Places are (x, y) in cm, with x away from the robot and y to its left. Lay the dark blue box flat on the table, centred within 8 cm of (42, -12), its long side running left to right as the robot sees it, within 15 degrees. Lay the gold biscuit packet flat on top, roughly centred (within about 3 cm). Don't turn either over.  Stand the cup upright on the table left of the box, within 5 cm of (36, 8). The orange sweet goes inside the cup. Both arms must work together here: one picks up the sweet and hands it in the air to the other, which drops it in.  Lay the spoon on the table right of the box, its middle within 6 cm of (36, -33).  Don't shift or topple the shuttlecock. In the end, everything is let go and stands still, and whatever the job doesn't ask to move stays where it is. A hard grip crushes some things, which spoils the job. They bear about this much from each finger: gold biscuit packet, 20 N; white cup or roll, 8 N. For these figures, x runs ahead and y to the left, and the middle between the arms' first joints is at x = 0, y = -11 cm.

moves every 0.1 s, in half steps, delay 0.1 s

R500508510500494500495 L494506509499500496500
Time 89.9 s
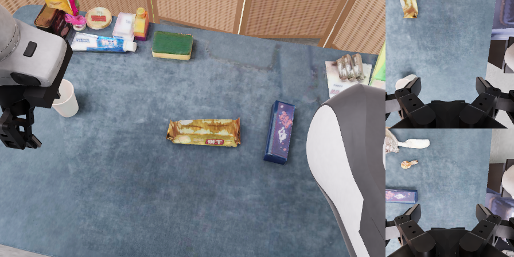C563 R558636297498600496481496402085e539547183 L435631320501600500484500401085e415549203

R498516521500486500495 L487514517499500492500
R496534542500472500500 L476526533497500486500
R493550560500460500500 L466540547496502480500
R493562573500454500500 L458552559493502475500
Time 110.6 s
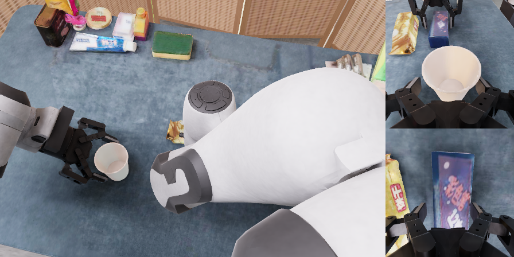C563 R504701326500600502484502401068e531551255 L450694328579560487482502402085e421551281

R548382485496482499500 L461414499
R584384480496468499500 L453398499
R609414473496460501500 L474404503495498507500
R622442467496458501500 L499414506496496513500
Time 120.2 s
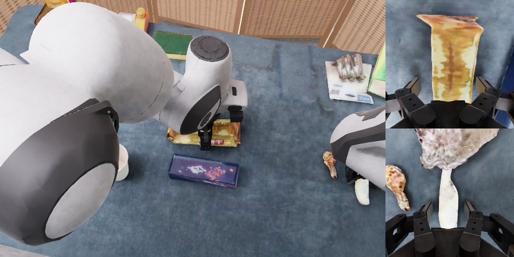C563 R600704318499600500598501480050e559553260 L504706353500600500502500400085e457563284

R497498496
R497498496
R497498496
R497498496
R497498496
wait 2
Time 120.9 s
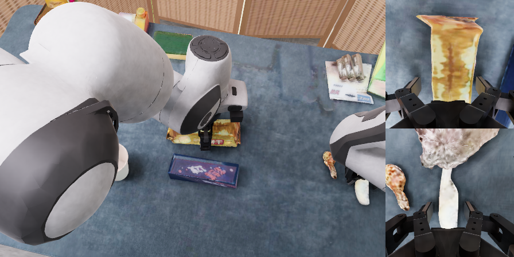C563 R600704318500600500598500481050e559553260 L504706353500600500502500400085e457563284

hold
R498496500
R498496500
R498496500502500500460 L498498500500500502486
R498496500502500500460 L498498498500500502486
R500496500500500500460 L498498498500500502489
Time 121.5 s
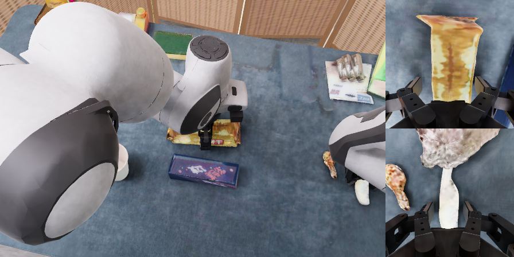C563 R600704318500600500598500481037e559553260 L504706353500600500502500400072e457563284

R498498498500500502463
R496500499500500502472
R498500498500500502472
R498500498500500502472
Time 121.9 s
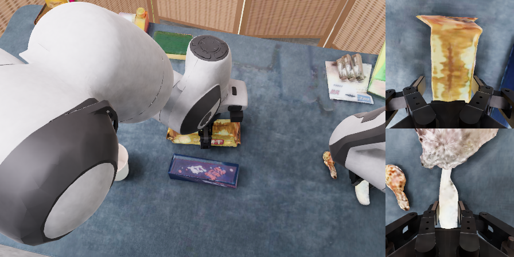C563 R600704318500600500598500481028e559553259 L504705353500600500502500400071e457563284

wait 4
R497494494 L498488500
R496488489 L498478500
R492488471 L498456500
R492488457 L498438500
R494488460 L496442501
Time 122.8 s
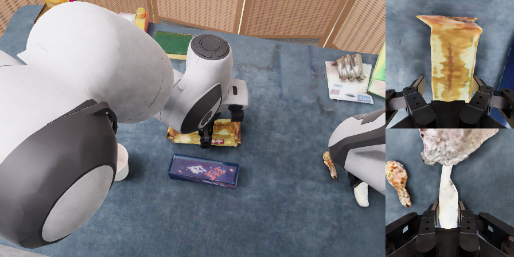C563 R599704316500600500598500480028e559552258 L504704352500600500502500400071e456562283

R498484460 L496442499
R501480461 L493448497
R503478463 L493454497
R504478469 L493460497500500502500
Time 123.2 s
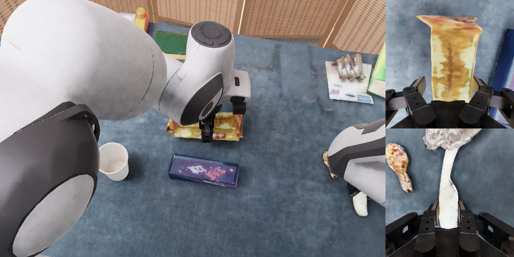C563 R596703310499600500598501479028e558550254 L504696353500600500502500400071e454558280

R505468471 L493460497
R505456471 L493460497
R506462478 L493468497
R503470485 L494476499
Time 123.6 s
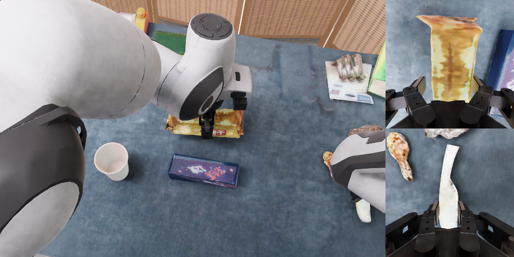C563 R597699307500600501598500481028e557548249 L504691353500600500501500400071e452556278

R500482490 L496484499
R499490494 L496490499
R501494494 L496492499
R501494496 L496490499
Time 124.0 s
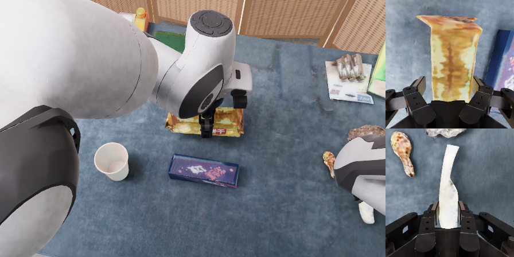C563 R597698306500600502598501481028e557546246 L504691353500600500501500400071e452556277

R502494498 L496490501
R502494498 L496490501
R502494498 L496492501
R502494498 L498492500
R502494498 L498492498
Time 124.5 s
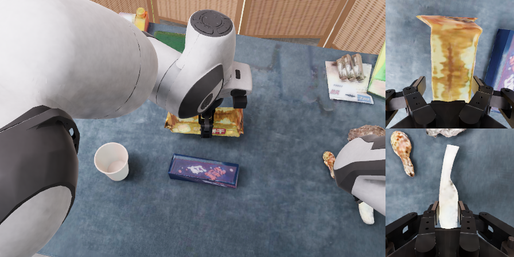C563 R597698306500600502598500481028e557546246 L504690353500600500501500400071e452556277

R502494498 L498492498
R502494500 L498492500
R500496502 L498492500
L498492500
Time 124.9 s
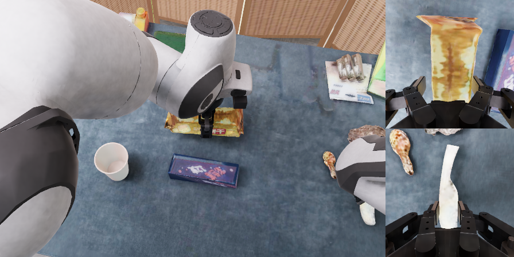C563 R597697305499600501598501480028e557546246 L504690352500600500501500400071e451556277

L498492500
L498492500
L498492500
L498494500
